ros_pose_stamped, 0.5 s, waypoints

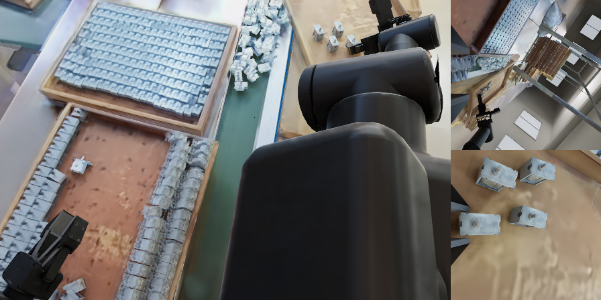R -134 -790 4, 35 -45 -82, -80 -61 0, 30. L 414 -27 261, -23 -97 -7, -80 15 58, 45. Camera 124 32 830, 9 -41 -91, -98 -22 0
right_pose: {position: {x: -0.1344, y: -0.7902, z: 0.0039}, orientation: {x: 0.854, y: -0.424, z: 0.270, w: 0.131}}
right_gripper: {position: 0.0296}
left_pose: {position: {x: 0.4143, y: -0.0272, z: 0.2613}, orientation: {x: 0.606, y: -0.408, z: 0.243, w: 0.638}}
left_gripper: {position: 0.0449}

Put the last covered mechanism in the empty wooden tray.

right_pose: {position: {x: -0.1329, y: -0.7908, z: 0.0044}, orientation: {x: 0.855, y: -0.423, z: 0.270, w: 0.132}}
right_gripper: {position: 0.0403}
left_gripper: {position: 0.0459}
